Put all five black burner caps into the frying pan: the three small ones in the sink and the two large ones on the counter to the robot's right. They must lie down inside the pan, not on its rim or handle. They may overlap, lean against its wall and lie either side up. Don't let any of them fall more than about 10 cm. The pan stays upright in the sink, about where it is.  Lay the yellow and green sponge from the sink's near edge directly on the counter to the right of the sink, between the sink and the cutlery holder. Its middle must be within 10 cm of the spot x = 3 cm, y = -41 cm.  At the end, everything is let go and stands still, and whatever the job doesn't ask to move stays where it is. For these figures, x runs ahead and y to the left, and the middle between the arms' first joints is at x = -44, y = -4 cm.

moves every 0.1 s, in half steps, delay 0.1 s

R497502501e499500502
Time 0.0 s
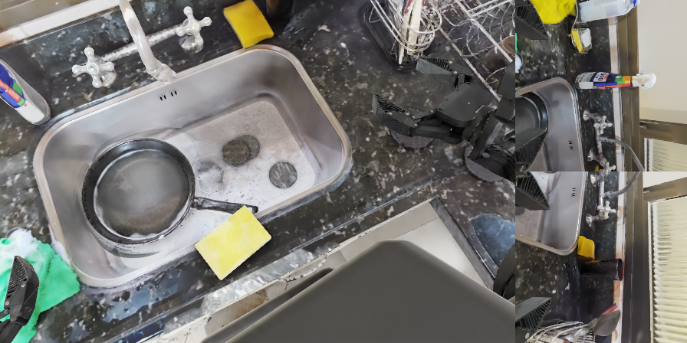C570 R554627342436529571575503566108e607641221 L405626266480529594598499521108e464637146

R492508507500502500500e496504503
R482514514500504500500e490508507
R470522517500506500500e486510511
R460526519499508502500e481514511
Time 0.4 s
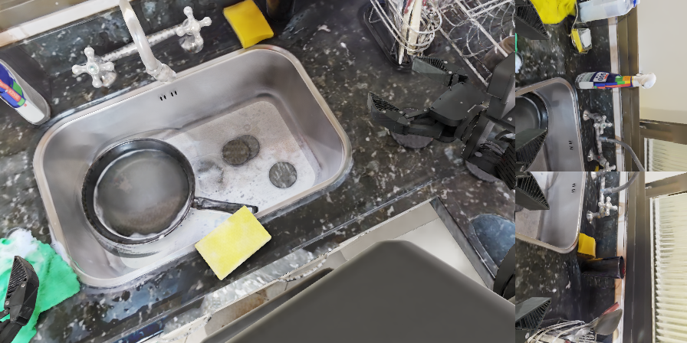C570 R552629344439530573577502564108e606642222 L405626266480529594598499521108e464637146

R447532519499508502500e478516514
R436532519500508500500e474518519
R425532513500506500500e471518520
R417528507501506498500e469518519
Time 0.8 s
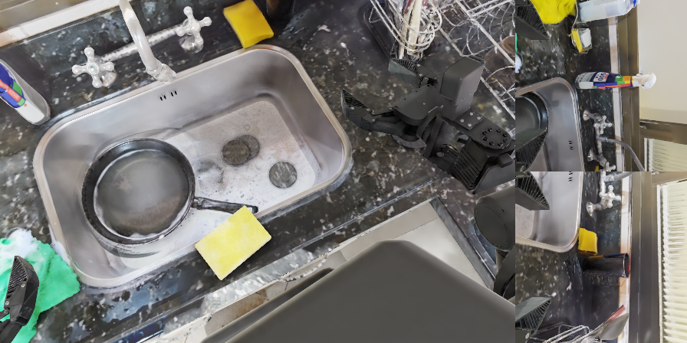C570 R542637349446530578582501557108e601645225 L405626266480529594598499521108e464637146

R411524500501508498500e467518518
R405516491504506497500e466516515
R402510483505504498500e465514512
R402500474507504499500e466514511
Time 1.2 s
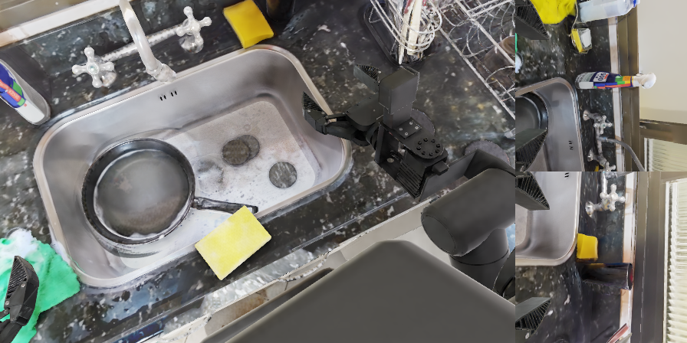C570 R526640349453529583586496550108e595648228 L405626266480529594598499521108e464637146

R405492467508504497500e466512511
R408484461510504498500e468510512
R415478456510504498500e471510511
R423474453509502500500e472508507
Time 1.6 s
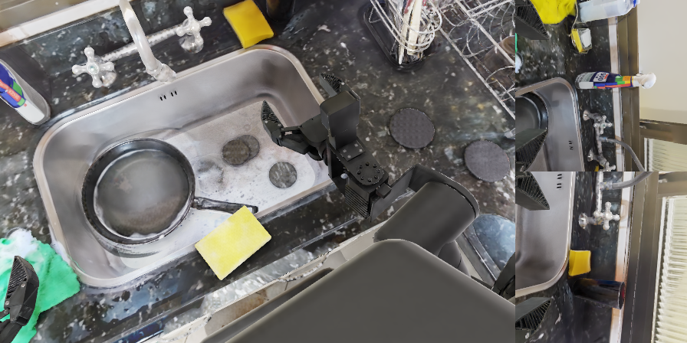C570 R511637343459524588589490544108e589650229 L405626266480529594598499521108e464637146

R434470453511500501500e476506504
R445472457509500500500e481504502
R456476462508500502500e485504504
R469480472505500503500e489502504
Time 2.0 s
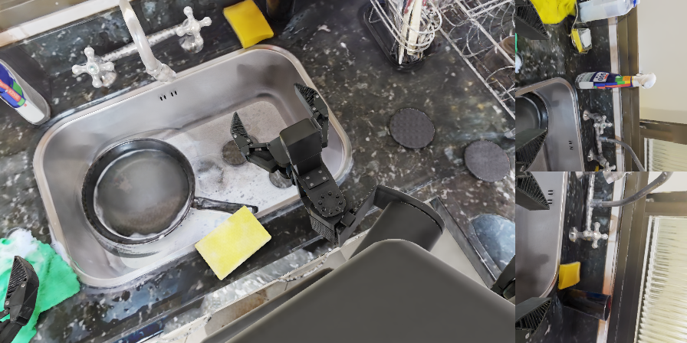C570 R502632336461519590590487542108e586651230 L405626266480529594598499521108e464637146

R482488483e492502503
R491494491e495502502
R496496498
hold
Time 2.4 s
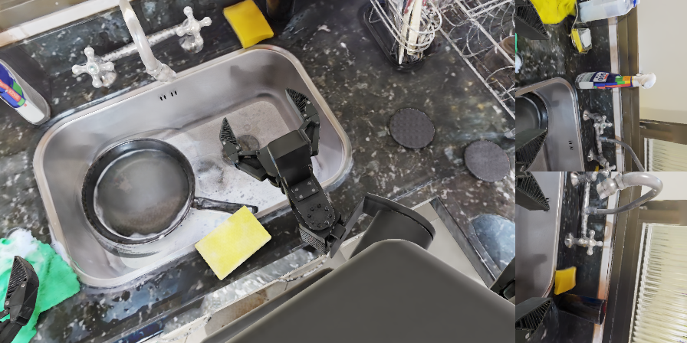C570 R498631333460517590590487542108e584651231 L405626266480529594598499521108e464637146

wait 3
R495520511492494494500
R487540523485488491500
R487546536479486488500
R488552541476484486500e473510580
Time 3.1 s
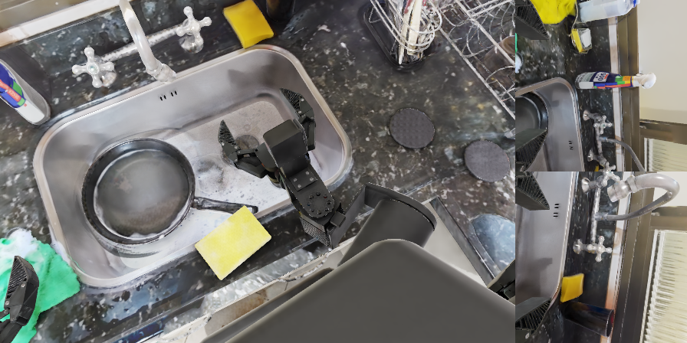C570 R496637334455527585586486549108e582652235 L405626266480529594598499521108e464637146

R488548545476484489500e476506593
R493546552478484485500
R489552548476484484490
R486550549477484487490
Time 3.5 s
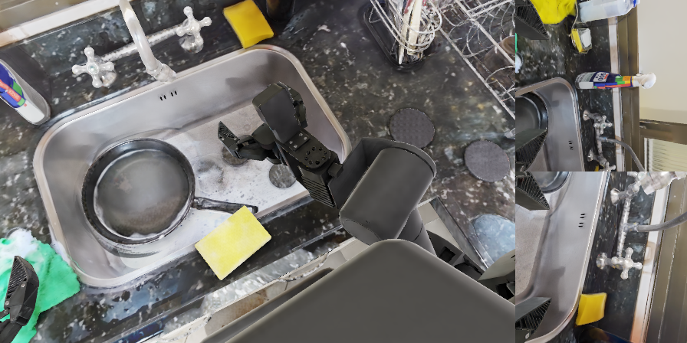C570 R492649341448547571577489563108e576653251 L405626266480529594598499521108e464637146

R484552548476482486491
R489554548476484486500
R487550547476482484500
R490556546475482482500e528444628
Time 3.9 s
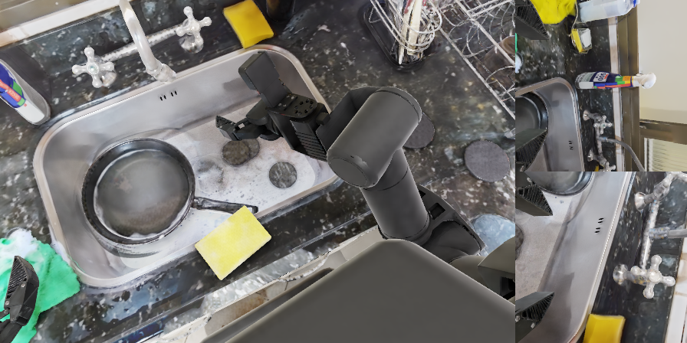C570 R487661347444563553566495575098e573649269 L405626266480529594598499521108e464637146

R497556549477478478487e525432625
R497550543482476478487
R491546520484472477489
R492544512487472476495
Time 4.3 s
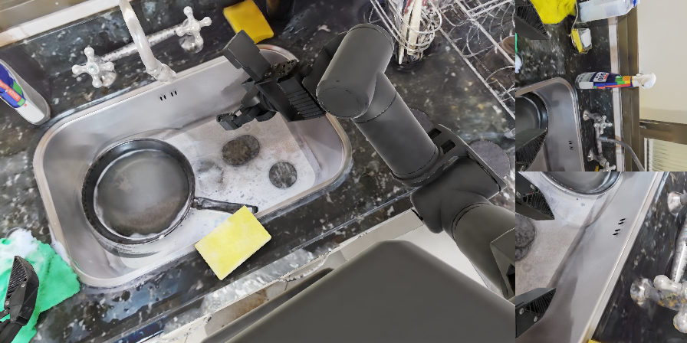C570 R485674353447580529550501587086e577635293 L405626266480529594598499521108e464637146

R494536504491470476500
R496534498493468477500e504414572
R499530493498468477500e497416563
R507528494500468476500
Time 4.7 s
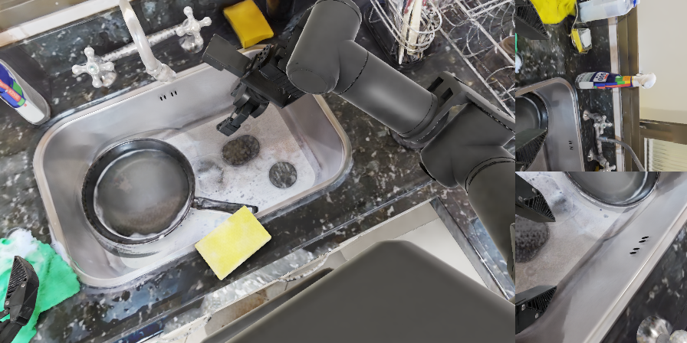C570 R483682351456589512529501596085e576620306 L405626266480529594598499521108e464637146

R501524483500466476500
R504522482502466477500
R503518475502466477500
R501518470502466477500
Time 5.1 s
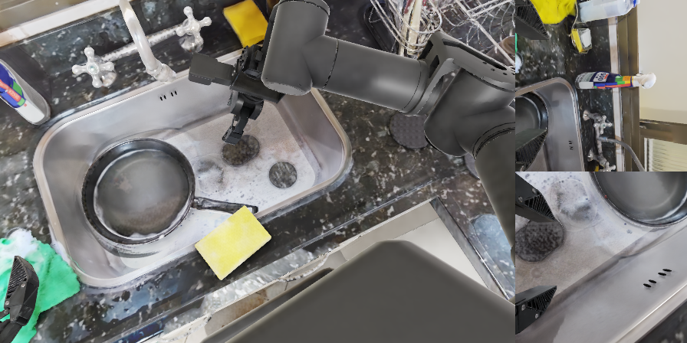C570 R484687346469595502505499600085e572609313 L405626266480529594598499521108e464637146

R499516469503464479500
R501514470502468481500
R504508482501480487500
R501504485502484490500
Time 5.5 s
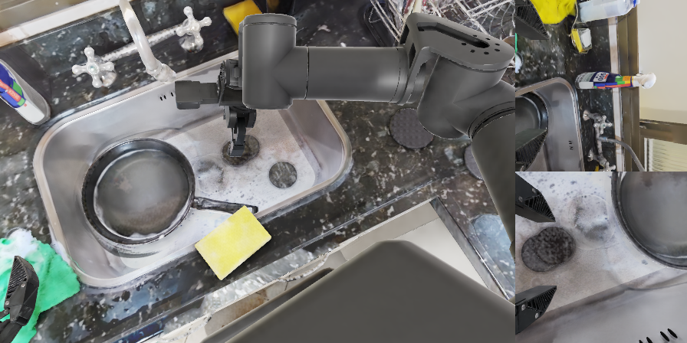C570 R484689340481598498484499599085e566602315 L405626266480529594598499521108e464637146

R503504484502484490500
R499504479502482492500e480474506
R499504484502486492500e484476506
R501502494503490493500
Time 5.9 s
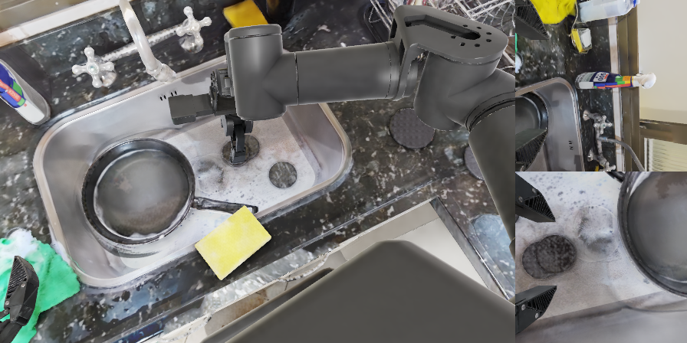C570 R484690336487599497474500597085e563599316 L405626266480529594598499521108e464637146

R501504489501490494500
R501504487501488494500
R500504487501488494500
R499502493502492496500
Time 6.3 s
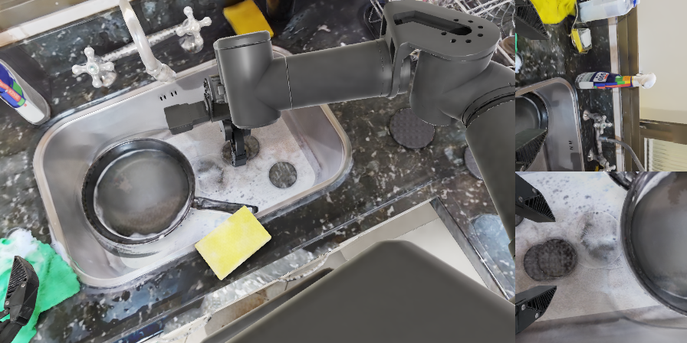C570 R484691334492600497467500594085e561597316 L405626266480529594598499521108e464637146

hold
hold
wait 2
R501530503
R504558506
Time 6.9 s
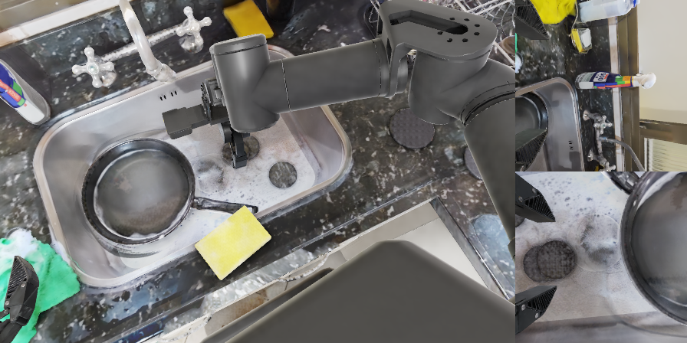C570 R484692334492600498466500594085e560597316 L405626266480529594598499521108e464637146

R513562501
R509550500
R500544500
R502534496
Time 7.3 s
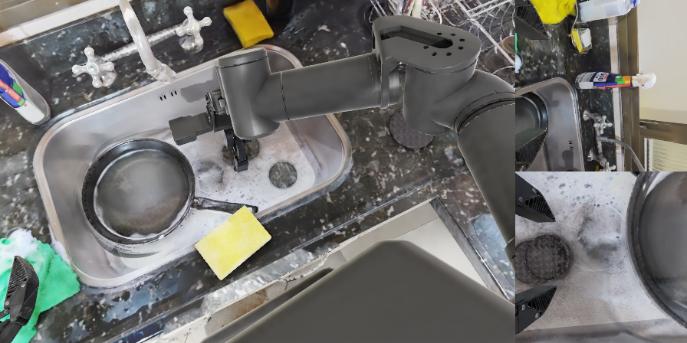C570 R484703335492600498466499594085e559601315 L405626266480529594598499521108e464637146

R504518495
R503506499498500499477
R500504500498500499477
R500502500500502500481
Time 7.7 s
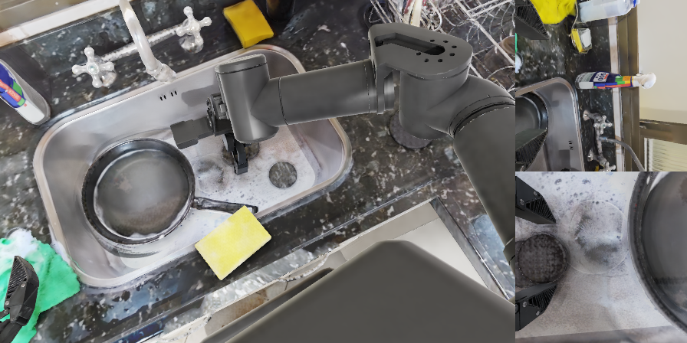C570 R485705335493600497466500594075e558603314 L405626266480529594598499521108e464637146

R500500500500500500493
R501500498500500500494
R502502501500500500494
R501500503500502500494
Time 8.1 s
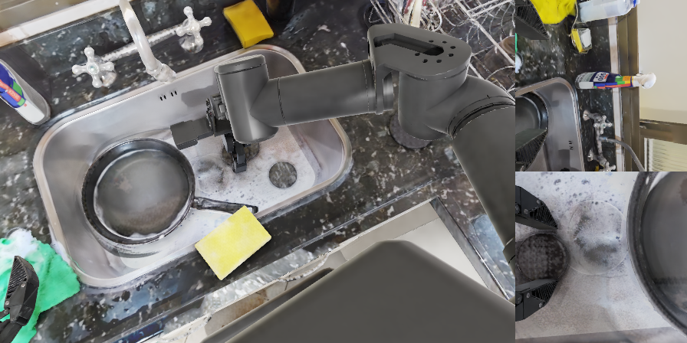C570 R485705335493600497466500594068e558603314 L405626266480529594598499521108e464637146

R499478497500502500488
R496456494
R482440487
R474438479
R479462484
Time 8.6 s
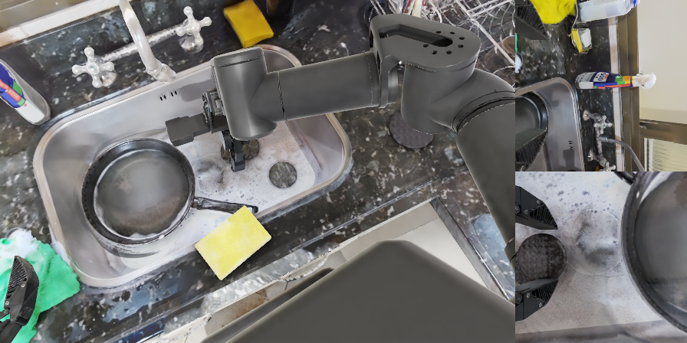C570 R484697333493600497467501594068e558600315 L405626266480529594598499521108e464637146

R486484493
hold
hold
R477484483498504508490
R454472465497508516490
